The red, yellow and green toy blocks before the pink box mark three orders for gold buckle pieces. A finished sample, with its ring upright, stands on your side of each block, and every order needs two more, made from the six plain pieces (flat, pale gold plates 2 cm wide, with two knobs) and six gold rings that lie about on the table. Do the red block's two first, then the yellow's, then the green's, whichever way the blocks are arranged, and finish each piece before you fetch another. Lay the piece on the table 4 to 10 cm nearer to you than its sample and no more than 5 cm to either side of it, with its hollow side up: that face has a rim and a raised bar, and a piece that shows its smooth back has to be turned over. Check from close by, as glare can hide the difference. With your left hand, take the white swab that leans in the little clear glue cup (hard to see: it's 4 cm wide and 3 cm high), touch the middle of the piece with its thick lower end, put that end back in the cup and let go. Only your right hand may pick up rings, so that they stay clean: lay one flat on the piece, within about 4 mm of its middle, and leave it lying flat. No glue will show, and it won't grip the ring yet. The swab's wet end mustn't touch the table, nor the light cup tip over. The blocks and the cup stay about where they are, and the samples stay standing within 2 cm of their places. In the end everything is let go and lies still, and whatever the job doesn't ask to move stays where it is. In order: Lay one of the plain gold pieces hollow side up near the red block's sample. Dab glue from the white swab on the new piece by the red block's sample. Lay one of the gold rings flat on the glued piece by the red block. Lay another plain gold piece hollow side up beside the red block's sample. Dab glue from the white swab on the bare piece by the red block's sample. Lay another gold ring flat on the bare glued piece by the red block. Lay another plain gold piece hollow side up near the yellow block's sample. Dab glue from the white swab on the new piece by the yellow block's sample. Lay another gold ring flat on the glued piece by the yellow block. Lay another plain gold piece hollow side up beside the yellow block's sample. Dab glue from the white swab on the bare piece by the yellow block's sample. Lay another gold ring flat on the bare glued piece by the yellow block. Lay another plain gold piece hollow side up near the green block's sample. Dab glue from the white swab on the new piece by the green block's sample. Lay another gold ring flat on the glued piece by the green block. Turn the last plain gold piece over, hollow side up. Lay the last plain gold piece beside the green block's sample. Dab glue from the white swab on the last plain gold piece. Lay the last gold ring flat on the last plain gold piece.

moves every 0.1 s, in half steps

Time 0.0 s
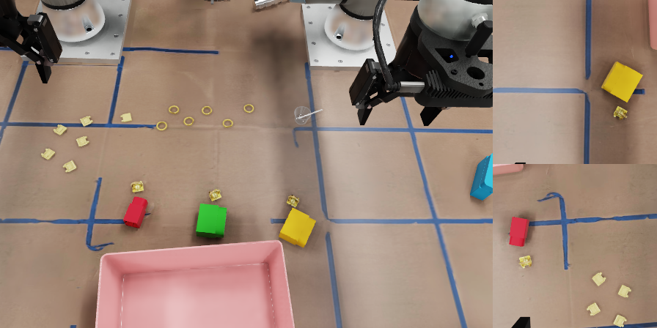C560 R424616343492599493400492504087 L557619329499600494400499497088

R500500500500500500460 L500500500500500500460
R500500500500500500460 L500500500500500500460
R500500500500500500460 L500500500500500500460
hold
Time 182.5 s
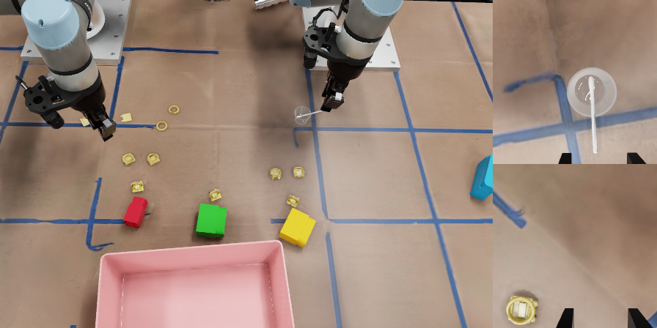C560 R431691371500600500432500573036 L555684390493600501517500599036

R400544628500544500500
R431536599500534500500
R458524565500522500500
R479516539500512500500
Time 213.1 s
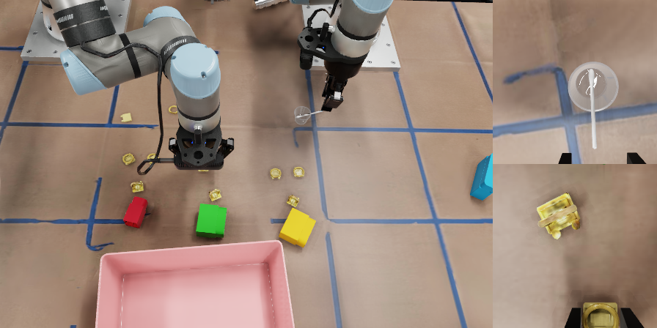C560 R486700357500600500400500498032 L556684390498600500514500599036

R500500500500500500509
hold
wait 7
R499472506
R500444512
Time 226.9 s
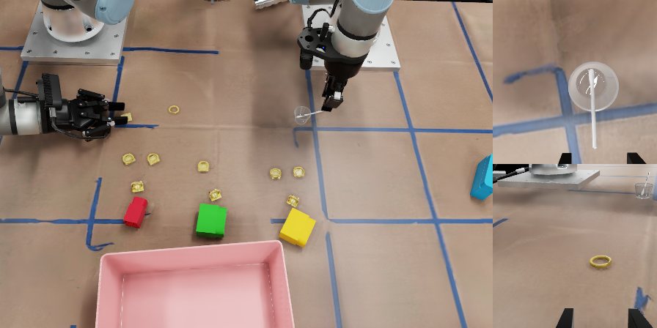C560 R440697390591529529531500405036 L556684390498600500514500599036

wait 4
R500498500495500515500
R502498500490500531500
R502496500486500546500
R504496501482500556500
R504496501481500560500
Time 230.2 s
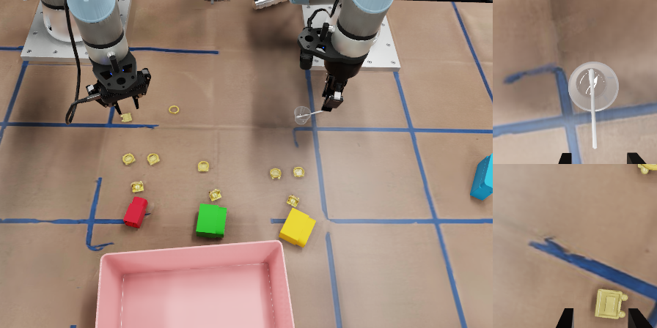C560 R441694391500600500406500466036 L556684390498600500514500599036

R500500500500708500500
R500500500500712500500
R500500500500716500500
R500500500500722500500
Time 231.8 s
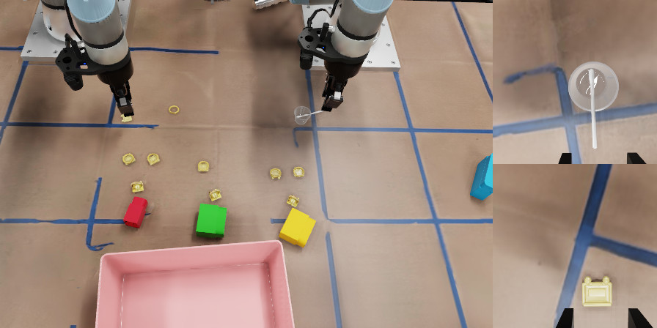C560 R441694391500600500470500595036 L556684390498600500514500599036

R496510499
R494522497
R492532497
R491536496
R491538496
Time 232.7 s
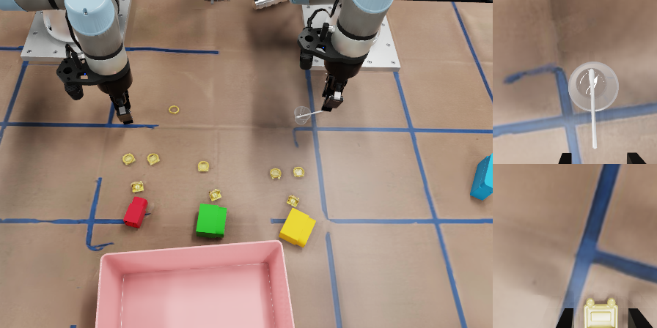C560 R439701390500600500470500595036 L556684390498600500514500599036

R498508500500498500494
R500504500500498500494
R500502502500498500494
hold
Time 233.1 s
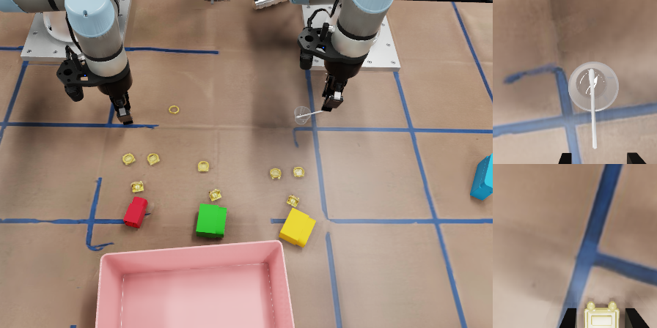C560 R439702390500600500469500595031 L556684390498600500514500599036

hold
hold
hold
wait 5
R500500500500500500482
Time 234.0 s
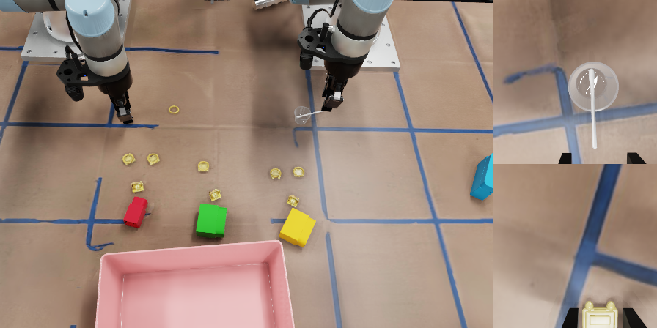C560 R439702390500600500469500595030 L556684390498600500514500599036

R500500500500500500482
R500500498500500500482
hold
R500500498500500500491
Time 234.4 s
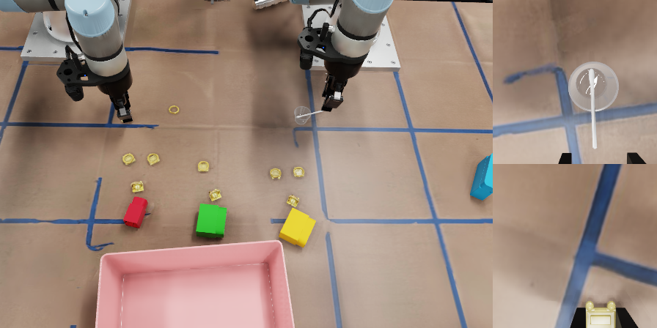C560 R439702390500600500469500595020 L556684390498600500514500599036

R500500498500500500492
R500500500500500500492
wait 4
R500468500
R500436500
R500436498
R500448498
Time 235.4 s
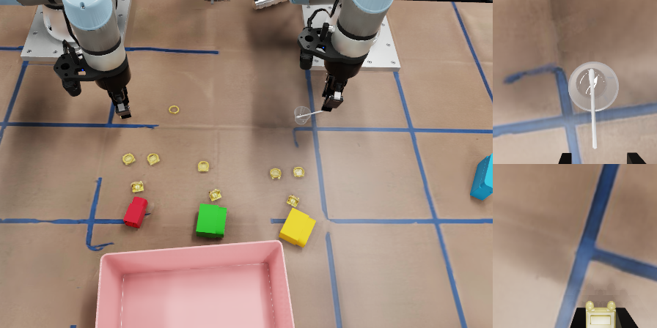C560 R439697390500600500469500595020 L556684390498600500514500599036

R500468500
R500482500
R500492500
R500496498
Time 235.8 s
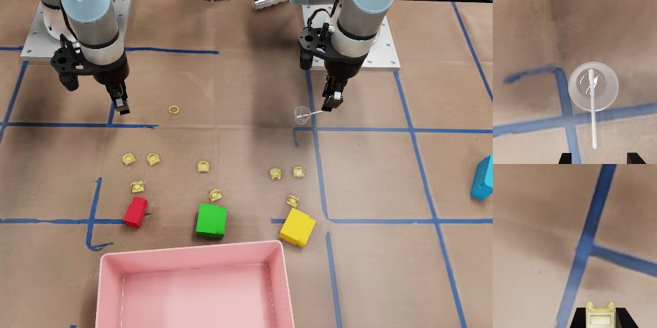C560 R439694390500600500469500595021 L556684390498600500514500599036

hold
hold
hold
R505500493500496500490
R521496475500482500490
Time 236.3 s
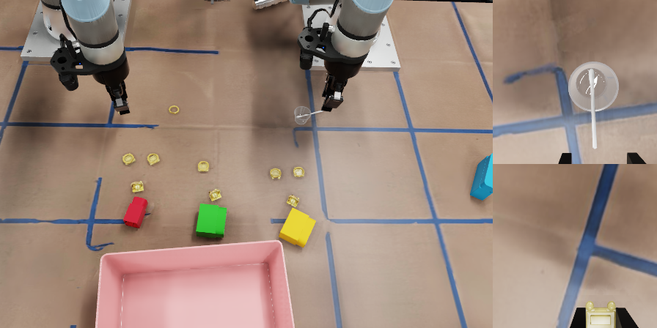C560 R439693389500600500469500595021 L556684390498600500514500599036

R546492449500460500490
R577488421500436500490
R613488394500412500490
R648492377500394500490
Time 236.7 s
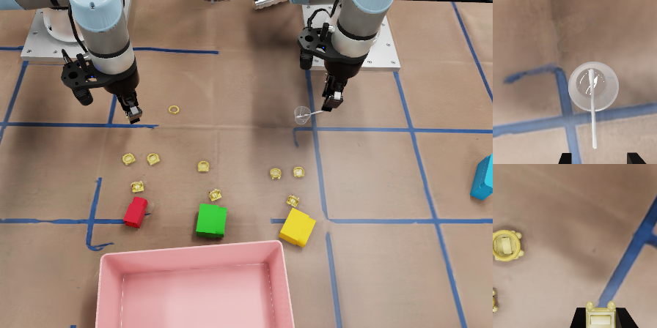C560 R447692381500600500448500585021 L556684390498600500514500599036

R682502370500380500490
R710514375500370500490
R726526388500368502490
R730536408500372502490
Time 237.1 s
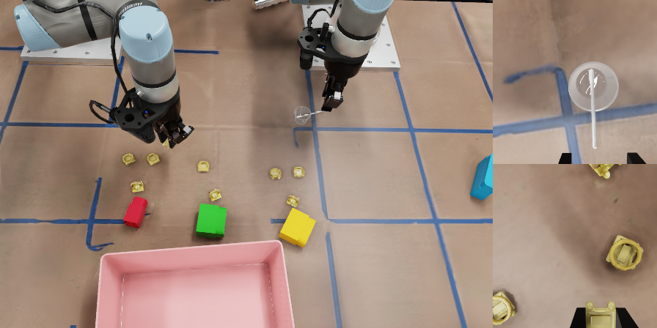C560 R467692367501600500416501554021 L556684390498600500514500599036

R718544430500384502490
R692544451502402502490
R646538470502426500490
R596528485502452500490
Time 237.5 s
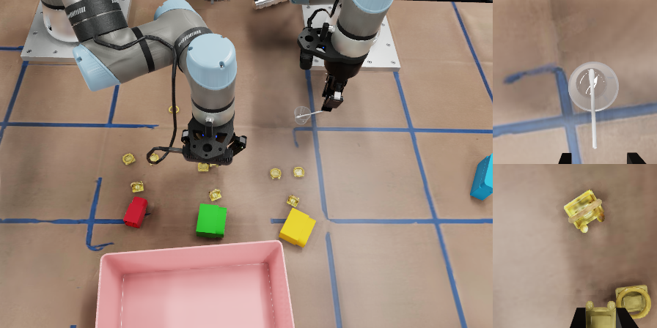C560 R494697358500600500400500507021 L556684390498600500514500599036

R556518494502472500490
R529510499500486500490
R514506501500494500490
R506504501
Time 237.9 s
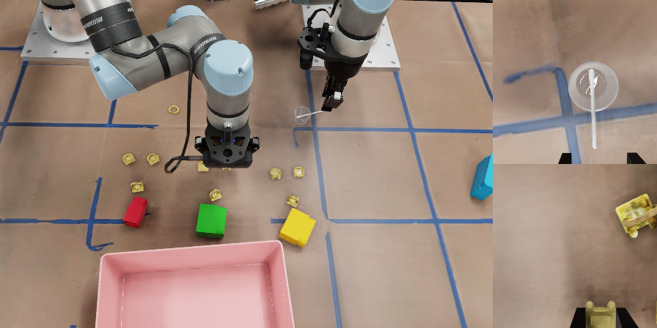C560 R499698357500600500400500499021 L556684390498600500514500599036

R502504500
hold
hold
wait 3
R500502502 L496512499500500498490
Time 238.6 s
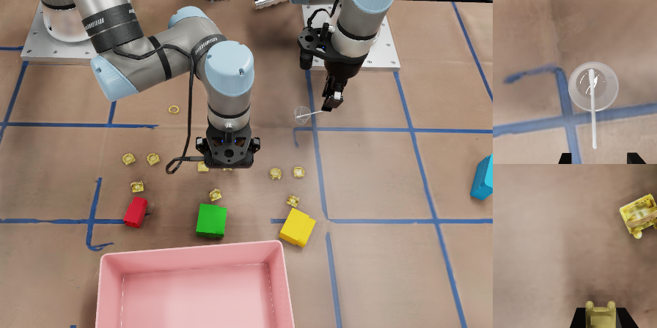C560 R499699357500600500400500498021 L556684390498600500514500599036

R500506502 L492524501500500498490
R500510502 L488534500500502498490
R500512500 L486540501
R500512500 L486542501500502498495
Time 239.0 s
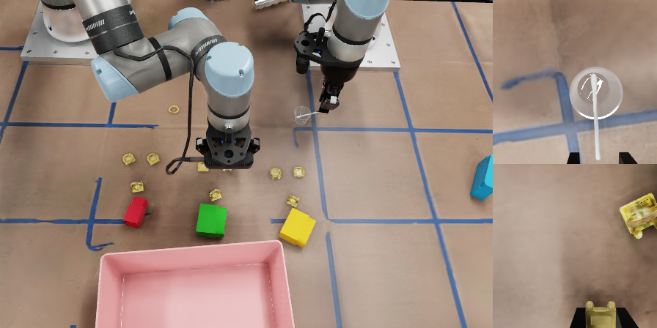C560 R499700357500600500400500498021 L554688390499600500515500599026

R500512500 L487540502
R500512500 L487538502
R500510500 L491530503
R500506500 L493520503500500498492
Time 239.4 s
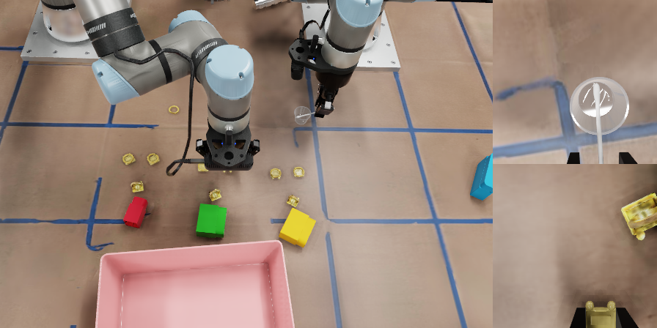C560 R499701357500600500400500498021 L553692390500600500515500599026

L495512503500500498492
L498506502500500500492
L500504502
hold
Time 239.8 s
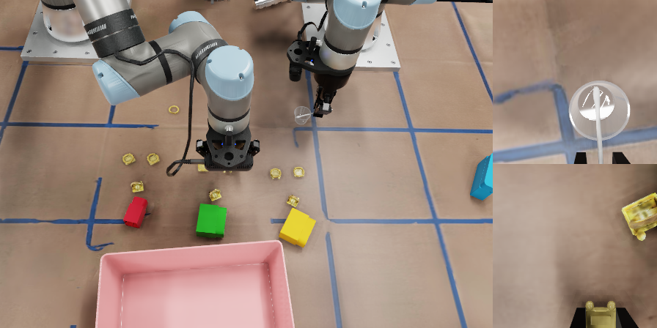C560 R499701357500600500400500498021 L553693390500600500515500599018

hold
hold
hold
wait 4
R500500500500500500515 L500500500500500498482
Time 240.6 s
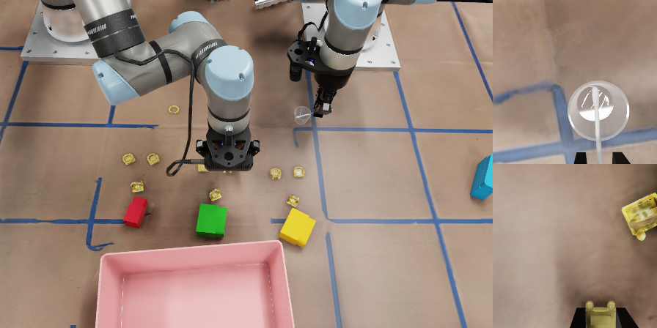C560 R499701357500600500400500498021 L553693391500600500515500599018

R500500500500500500515 L500500500500500498482
R500500500500500500515 L500500500500500498482
R500500500500500500515
R500500500500500500512 L500498498500500500490
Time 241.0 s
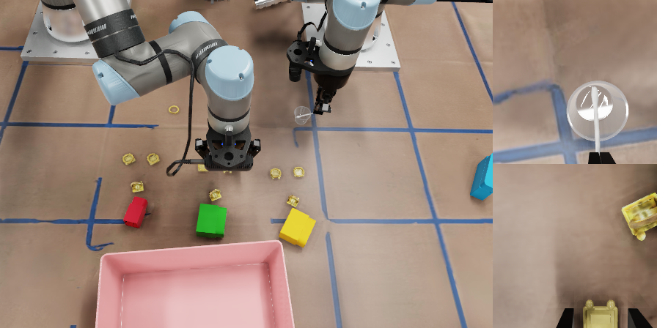C560 R499701357500600500400500498036 L553693391500600500515500599002

hold
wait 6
R500476500 L500466500
R500452500 L500432500
R500452500 L500434500
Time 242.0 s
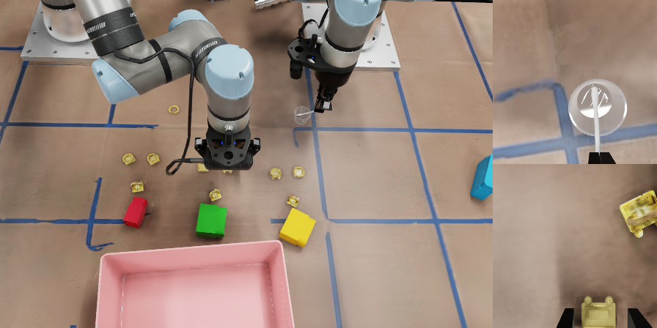C560 R499700358500600500400500498036 L553690390500600500515500599002

R500458498 L500448500
R500472498 L500468502
R500484498 L500484502
R502490498 L500492500
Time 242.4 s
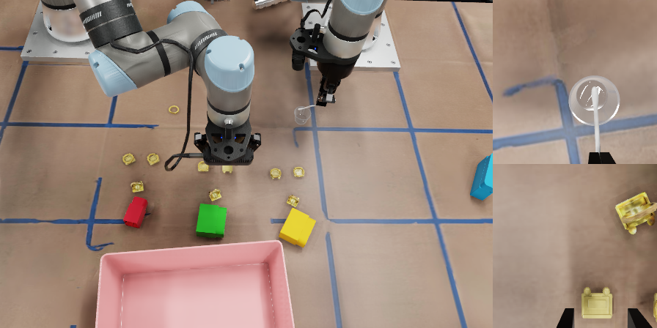C560 R499696358500600500400500498036 L553685391500600500515500599002

R502492498
R502494498
R500496498
hold
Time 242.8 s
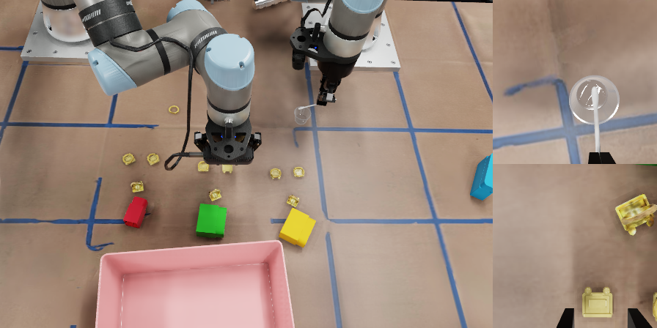C560 R499695357500600500400500498036 L553685391500600500515500599002

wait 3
R490500510
R465496538
R429492579
R390492624
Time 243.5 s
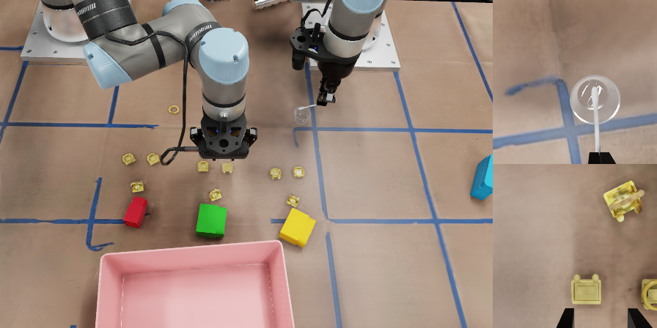C560 R496694361500600500400500498036 L553685390500600500515500599002

R358496665
R340502697
R371506660
R377514661
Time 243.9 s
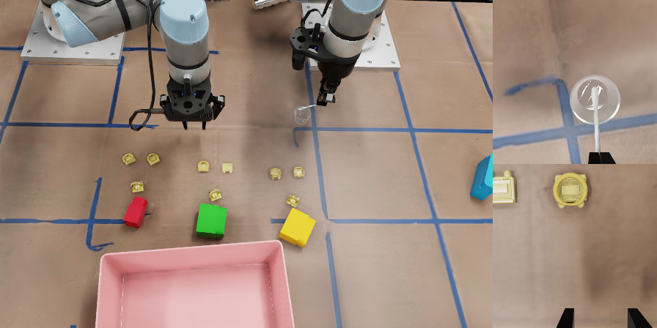C560 R479694381500600500400500498036 L553685390500600500515500599002

R392518647
R410520624
R437516590
R461512556
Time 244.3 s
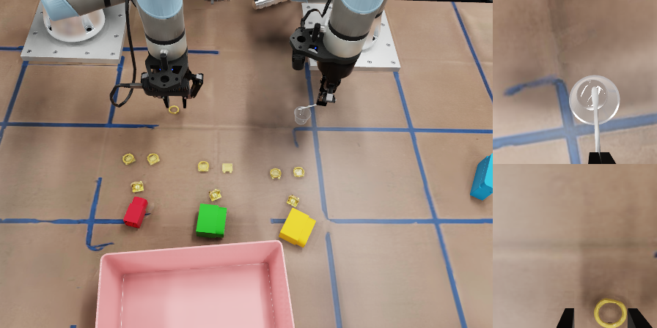C560 R468696396500600500400500498036 L553685390500600500515500599002

R478506531
R489504516
R495502507
hold
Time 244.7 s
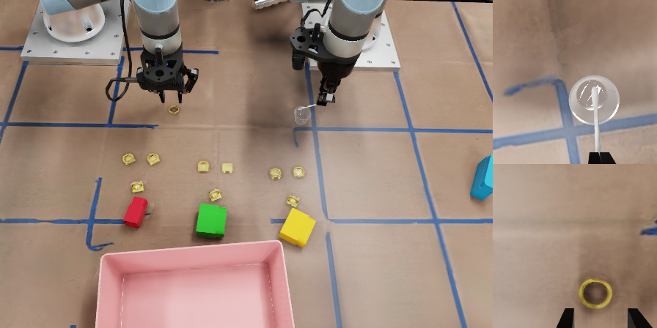C560 R465696400500600500400500498036 L553685391500600501515499599002

R503500496
R503500494
R505498495
R503498494
R503500496
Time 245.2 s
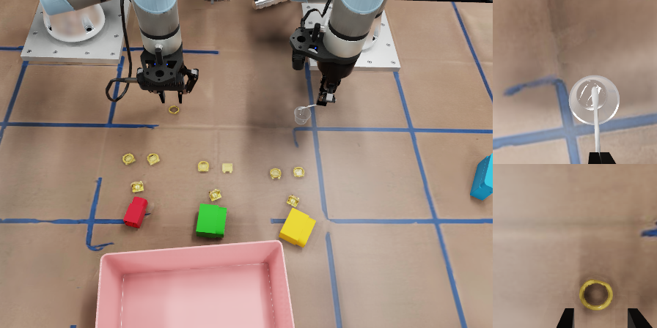C560 R466696399500600500400500498036 L553685391500600500515500599002

hold
hold
hold
L492498488
L471492458
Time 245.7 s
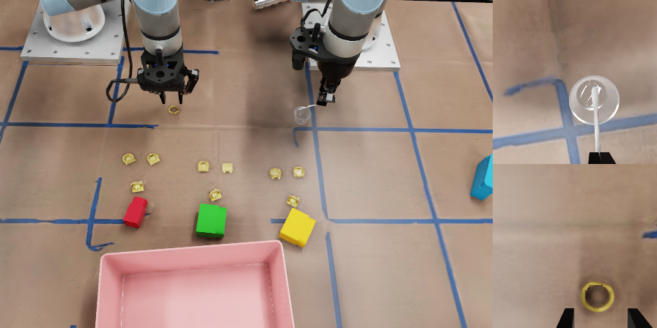C560 R466696399500600500400500498036 L552685390500600500515500599002

L438490416
L395492371
L350504339
L310524325
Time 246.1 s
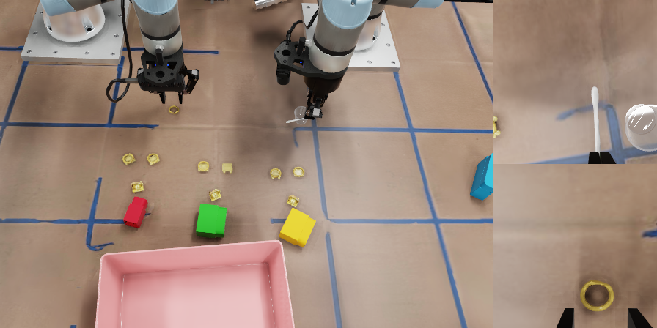C560 R466696399500600500400500498036 L545683380500600500515500599002

L342528364
L327544377
L335552399
L358550421
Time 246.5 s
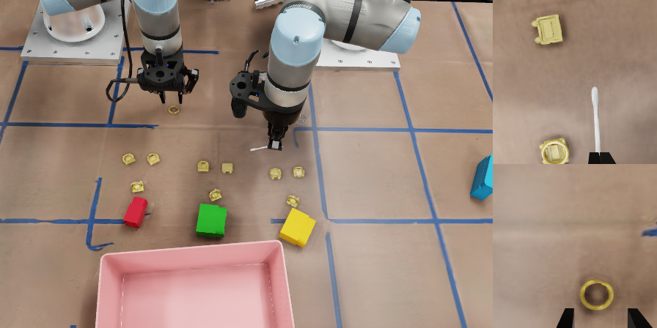C560 R466697399500600500400500498036 L522688361500600500515500599002

L396538447
L435526468
L464516483
L481508492
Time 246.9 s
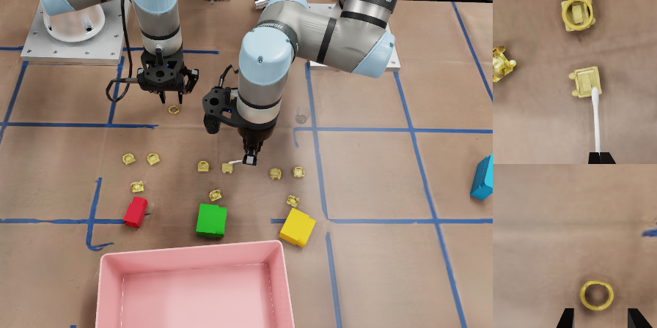C560 R466696399500600500400500498036 L512691356500600500515500599002

L491504496
L496502499
hold
hold
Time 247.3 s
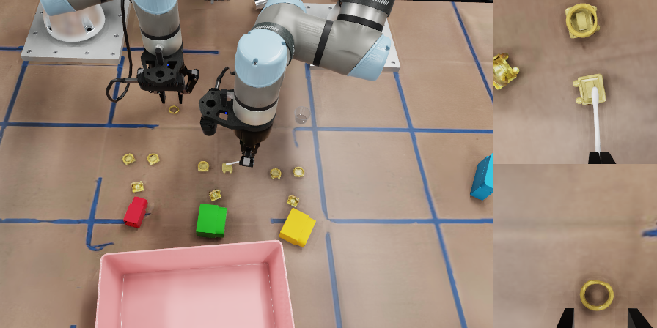C560 R466696399500600500400500498036 L511692356500600500515500599002

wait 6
L500502498
L500504498
L498506498
L498508498
L498510498
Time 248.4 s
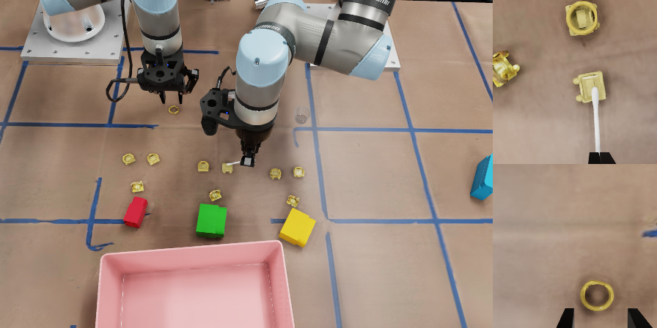C560 R466696399500600500400500498036 L511692355500600500515500599002

L498512498
L498512498
L498512498
L498510498
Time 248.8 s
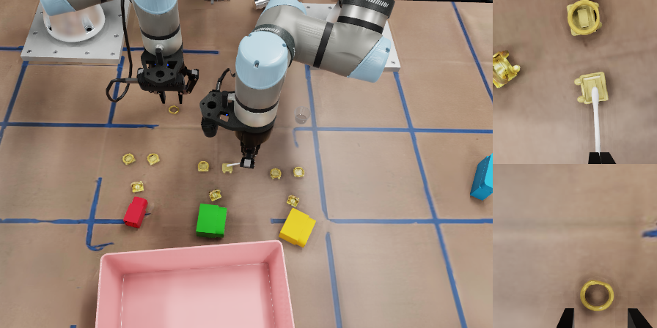C560 R466696399500600500400500498036 L511693355500600500515500599002

L500510498
L500508500
L500508500
L500508500
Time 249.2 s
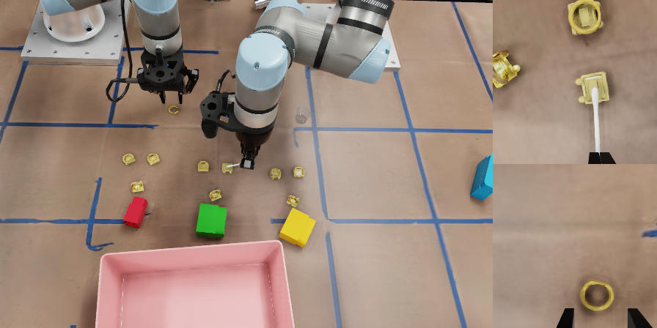C560 R466696399500600500400500498036 L511693355500600500515500599002

L498508500
L498508500
L498508500
L498508500
L498508500
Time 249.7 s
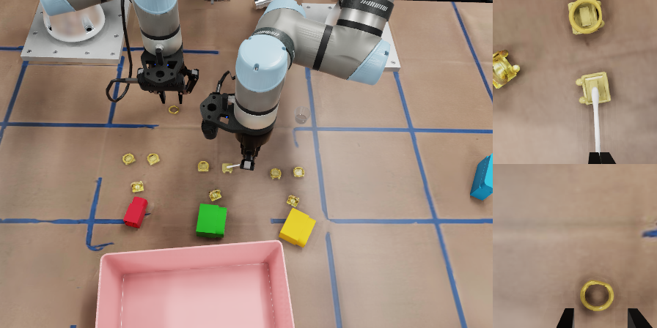C560 R466696399500600500400500498036 L511694355500600500515500599002

L500508502
L500508502
L500500500
L500500500
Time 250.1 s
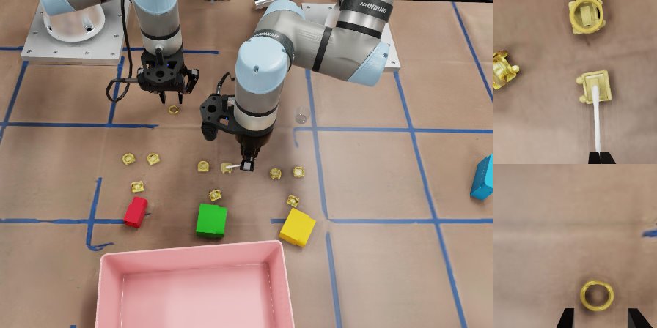C560 R466696399500600500400500498036 L511695355500600500515500599002

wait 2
L500468500
L500436500
L500436498
L498446498
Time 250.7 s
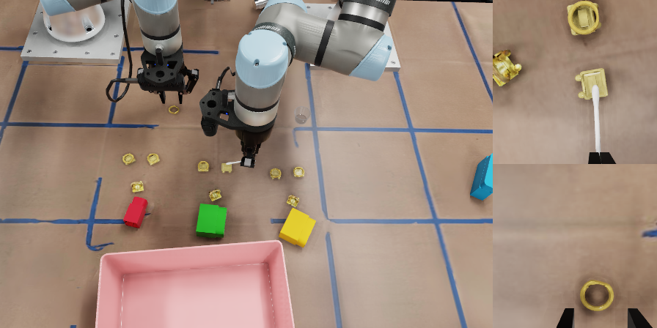C560 R466696399500600500400500498036 L511690355500600501515499599002

L498466498
L498480498
L498488498
L500492498
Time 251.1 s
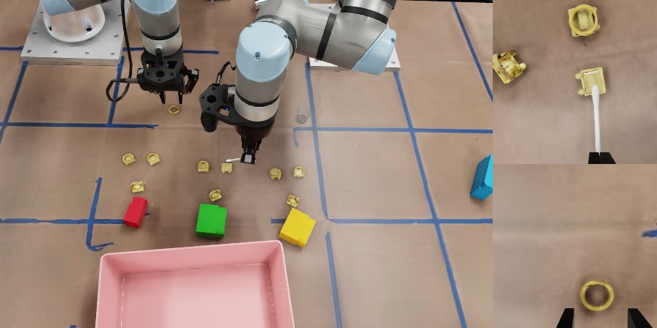C560 R466696399500600500400500498036 L511688355500600501515499599002

L500494500
hold
hold
hold
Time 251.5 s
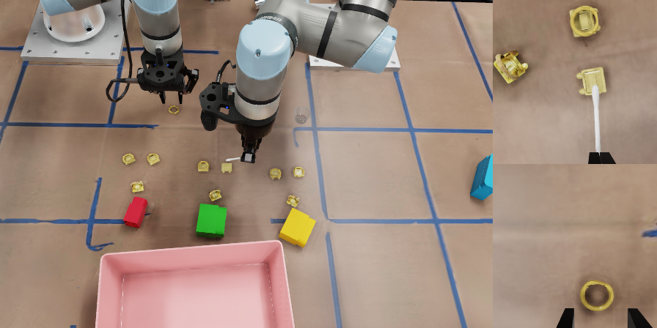C560 R466696399500600500400500498036 L511687355500600500515500599002

hold
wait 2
L522498512498500498498
L575484548497500491498
L645474597495500483498
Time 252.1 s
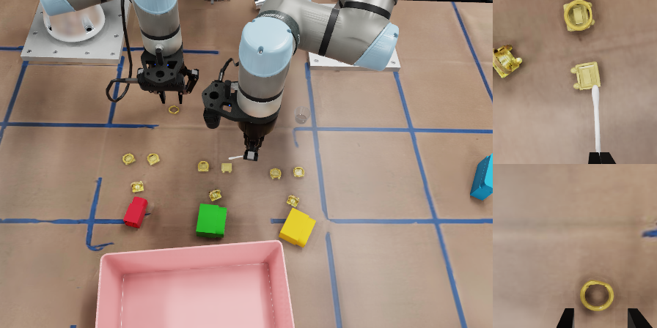C560 R466696399500600500400500498036 L514686357501600500515500599002

L708470654494500475498
L679476636496500479498
L692488665496502475498
L678502671496502475498
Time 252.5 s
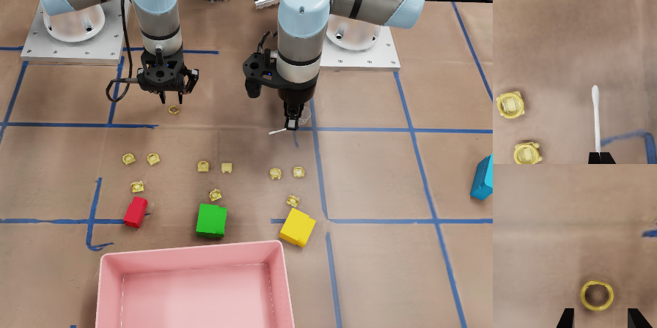C560 R466696399500600500400500498036 L537683374511599498515501599002

L651510653498502477498
L608512613499500484498
L566510573500500490498
L536506539
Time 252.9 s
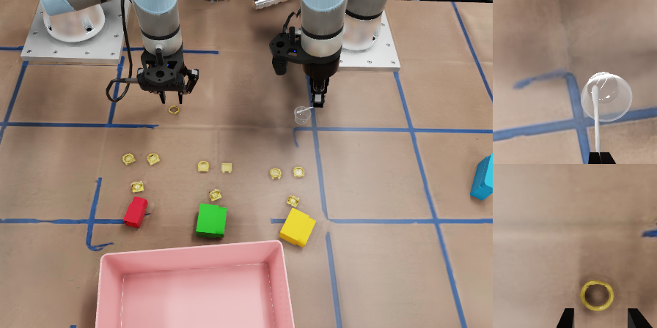C560 R466696399500600500400500498036 L551684389518598497516500599002

L517502517
L509500508
L504500503
hold
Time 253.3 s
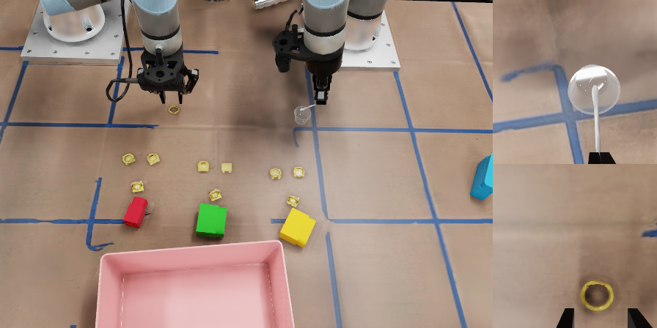C560 R466696399500600500400500498036 L553684391519598497516500599002

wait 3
R501506496 L498512500
R501514492 L498524500501500504498
R502522488 L498536500
R503526484 L498544500501502506498
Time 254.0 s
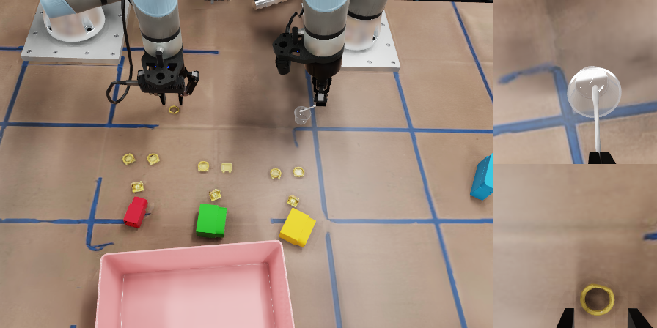C560 R466698399500600500400500498036 L553686391518598497516500599002

R503530484 L498548500501502506498
R503526484 L498544500501502506498
R502520488 L498532502
R501512492 L498522502
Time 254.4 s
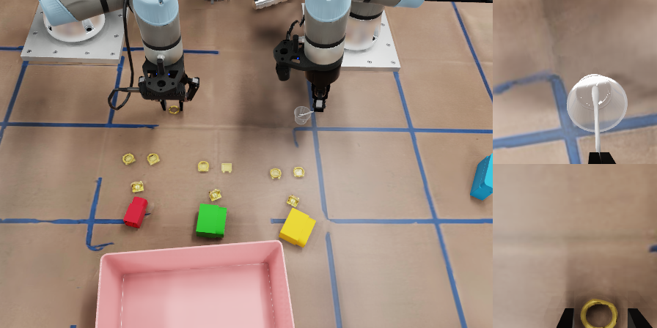C560 R466701397500600500400500498036 L553691391516599497516500599002

R501506494500500500494 L498512502
R501502496500500500494 L500506500
R501500496500500500494
hold
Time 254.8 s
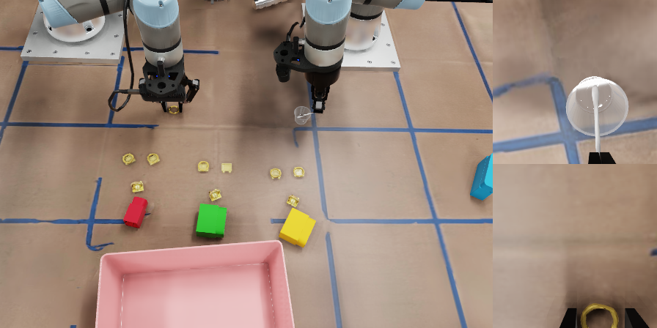C560 R466702397500600500400500498031 L553692391515599498517500599002

hold
hold
hold
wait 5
R500500502500500500485 L500500500500500500534
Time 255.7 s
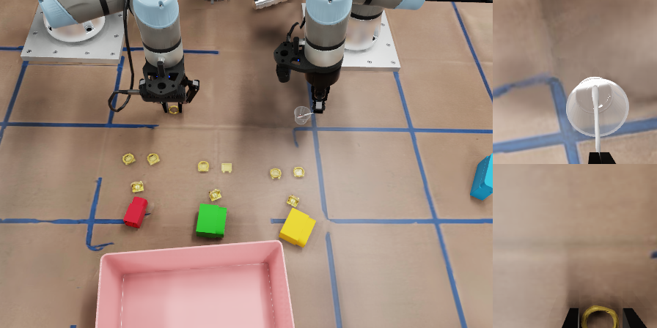C560 R466702396500600500400500498029 L553692391515599498517500599002

R500500502500500500485 L500500500500500500534
R500500502500500500485 L500500500500500500534
L500500500500500500534
R500500500500500500491 L500500500500500500526
